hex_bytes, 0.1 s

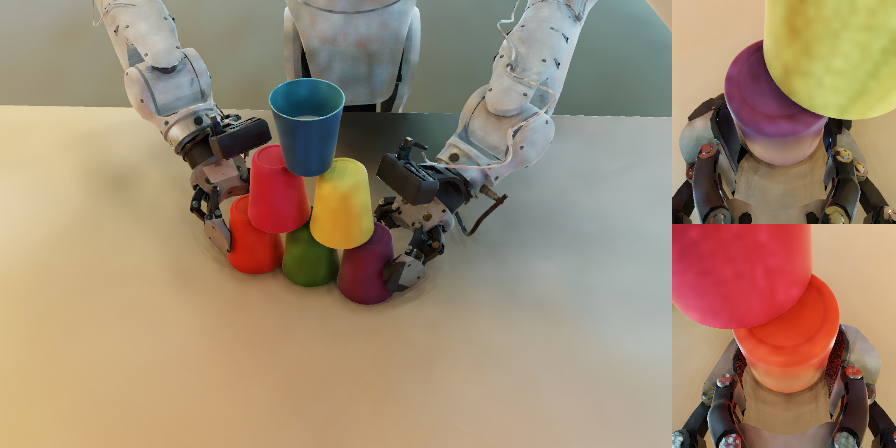R -106 563 551, 51 48 -71, -81 0 -59, 70. L 48 563 502, -70 48 -52, -59 1 80, 69. Camera 595, 0 70 71, 100 -1 0

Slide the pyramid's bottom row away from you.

81981F82681D7FE7F887B8087DC81180F8047F78C0
